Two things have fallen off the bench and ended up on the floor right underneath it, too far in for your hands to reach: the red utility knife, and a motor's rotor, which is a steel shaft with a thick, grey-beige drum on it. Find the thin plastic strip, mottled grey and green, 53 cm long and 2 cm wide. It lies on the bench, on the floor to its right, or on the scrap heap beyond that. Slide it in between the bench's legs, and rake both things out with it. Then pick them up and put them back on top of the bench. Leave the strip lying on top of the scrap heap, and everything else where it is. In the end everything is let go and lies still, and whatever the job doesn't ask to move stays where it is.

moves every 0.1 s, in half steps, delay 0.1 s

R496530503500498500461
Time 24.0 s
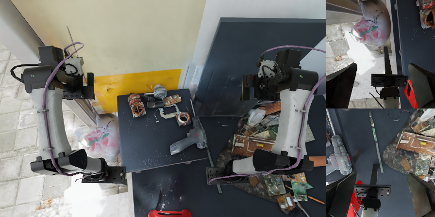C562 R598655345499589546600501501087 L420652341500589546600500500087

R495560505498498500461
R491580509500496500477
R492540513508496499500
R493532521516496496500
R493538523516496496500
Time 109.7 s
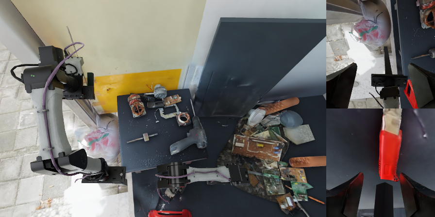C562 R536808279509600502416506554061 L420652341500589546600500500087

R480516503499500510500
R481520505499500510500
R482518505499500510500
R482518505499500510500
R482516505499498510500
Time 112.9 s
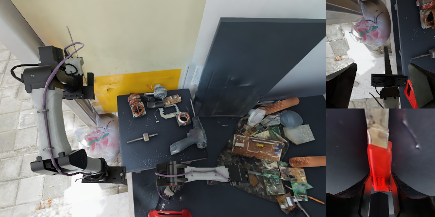C562 R534813280503600502415502553032 L420652341500589546600500500087

hold
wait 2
R501458492
R502414486
R488376475500506500490
R455358466501514504490
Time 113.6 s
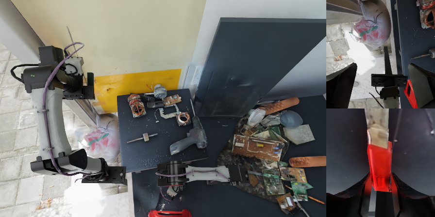C562 R539804279506600502415504553032 L420652341500589546600500500087

R437358457503528504490
R453360454503540495490
R473362453502550488490
R485360454503556481490
R477354455503556481490
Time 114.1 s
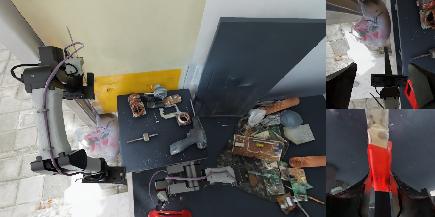C562 R524778271501600502426499568032 L420652341500589546600500500087

R471348456504556483490
R478342463502550486490
R488340471502546486490
R495334482502540486490
R494330489500536488490
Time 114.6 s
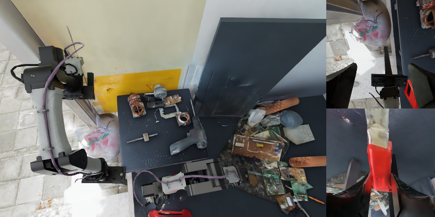C562 R513752265502600502447500585032 L420652341500589546600500500087

R493328497501532490490
R496324503499528492490
R493336519499526492490
R493348533497524492490
R485372551497522492490
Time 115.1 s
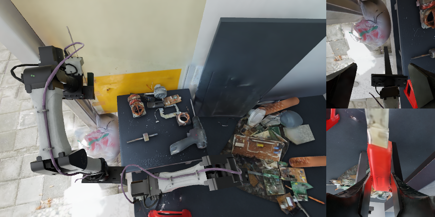C562 R505725266501600502460499592032 L420652341500589546600500500087

R481390563497520492490
R478416570497514494490
R478446570497508490490
R484472567498504486490
R479482566496502486490
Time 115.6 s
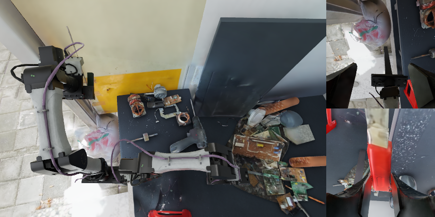C562 R496713281500600501471499596032 L420652341500589546600500500087

R474480569497500490490
R473478565497500494490
R478492558497500494490
R483504551497498494490
R495504531497498492490
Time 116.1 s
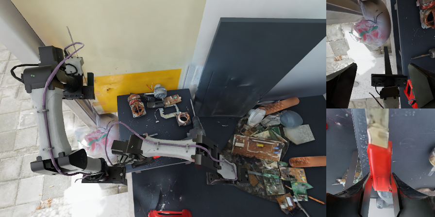C562 R488714295502600501474500597032 L420652341500589546600500500087

R501512518497498494490
R503516508
R503520506
R503520506
R499524506
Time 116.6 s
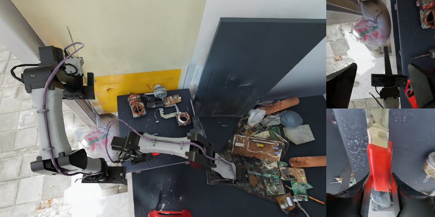C562 R489719297505600500473501596032 L420652341500589546600500500087

R495520507
R493520505
R493520505
R493520505
R495518507
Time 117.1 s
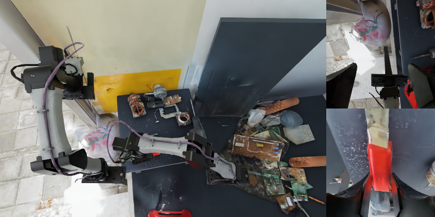C562 R489723298506600500473501596032 L420652341500589546600500500087

R495518507
R495512505
R495508505
R494502503
R496500503
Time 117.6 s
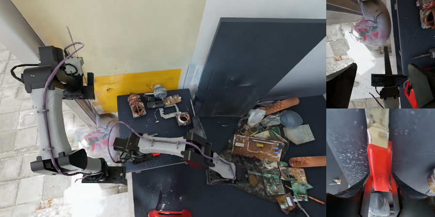C562 R488725298505600500473501596032 L420652341500589546600500500087

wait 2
R498500502498500500531
R498500500498500500531
R498498498498500502527
R495498497
R495498497
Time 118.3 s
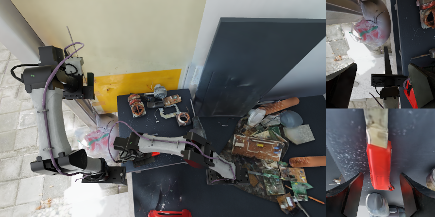C562 R489725299505600500473501596061 L420652341500589546600500500087

hold
hold
R500450500
R504404499
R521362495498500510500
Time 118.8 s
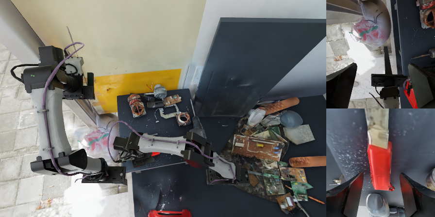C562 R487722299503600500473501596061 L420652341500589546600500500087

R549342491494500517500
R577330485491500520500
R565370488494500515500
R564382484492500515500
R552434484492498503500
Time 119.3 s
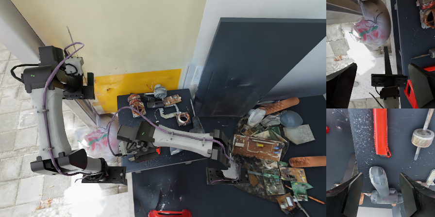C562 R491696298487599498474499596061 L420652341500589546600500500087

R544462485493498497500
R531476489
R527480490
R525480492
R523480493
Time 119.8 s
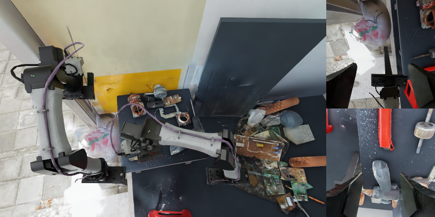C562 R494694297487599495473501596061 L420652341500589546600500500087

R521480495
R514484496
R508492497
hold
hold
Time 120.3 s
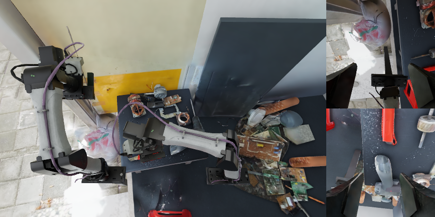C562 R497691297488599495473502596061 L420652341500589546600500500087

hold
hold
hold
hold
hold
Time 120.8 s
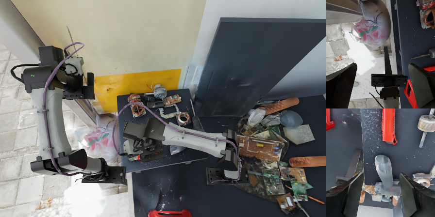C562 R497691297488599495473502596061 L420652341500589546600500500087

hold
hold
hold
hold
hold
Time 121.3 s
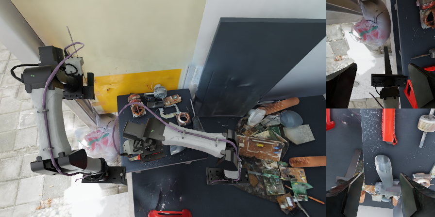C562 R497691297488599495473502596061 L420652341500589546600500500087

hold
hold
hold
hold
hold
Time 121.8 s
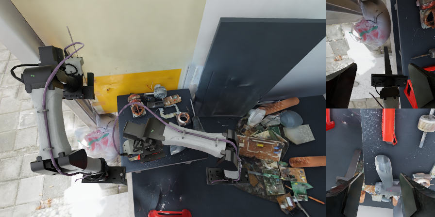C562 R497691297488599495473502596061 L420652341500589546600500500087

done
